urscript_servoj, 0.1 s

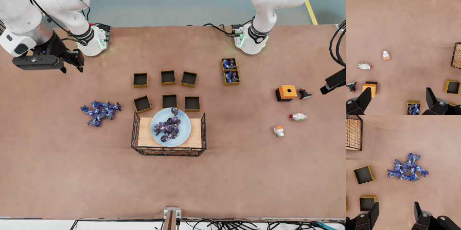R joints 8 -17 11 -120 3 102 15, 434 -362 387, -2 -2 -100, 6 -100 2, 60. L joints 0 1 -1 -91 -4 94 -7, 573 511 460, 4 -9 -100, 12 -99 9, 89. Camera 825 29 934, -35 -2 -94, 0 100 -2
servoj([0.1469, -0.2977, 0.1855, -2.0955, 0.0508, 1.7846, 0.2615]) # right
rq_move(83) # right
servoj([-0.0017, 0.0124, -0.0124, -1.5933, -0.0733, 1.6455, -0.1248]) # left
rq_move(0) # left

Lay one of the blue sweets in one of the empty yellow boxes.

servoj([0.1601, -0.3321, 0.2033, -2.2128, 0.0772, 1.8883, 0.3011]) # right
rq_move(99) # right
